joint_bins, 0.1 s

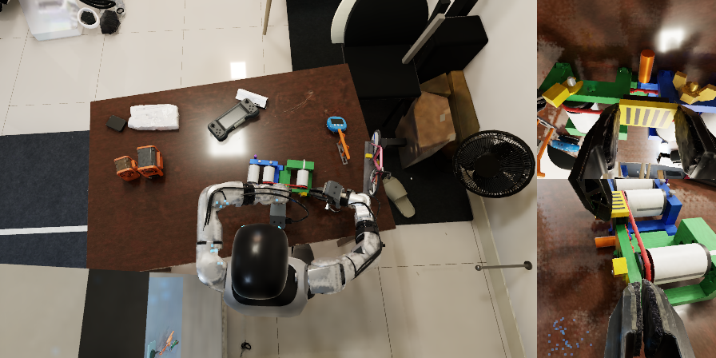R joints -31 -50 33 37 42 -25 67, 286 -153 61, 31 88 -35, 94 -33 0, 0. L joints -106 24 -101 2 15 -2 -64, 279 -34 75, 31 -3 -95, 11 99 1, 47. Camera 1 -12 1078, 31 2 -95, 1 -100 -1

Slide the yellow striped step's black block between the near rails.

128 128 128 128 128 128 128 0 129 128 128 129 128 128 129 5
